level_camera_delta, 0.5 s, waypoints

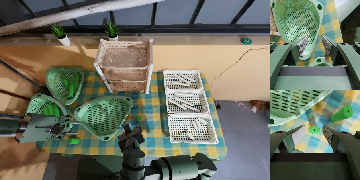R -54 638 43, -12 96 24, 90 1 43, 53. L -323 572 55, 35 93 7, -27 17 -95, 45. Base. Camera 700, -3 91 42, 100 4 0

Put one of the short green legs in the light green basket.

R500500500500500500501 L477503474494423493501
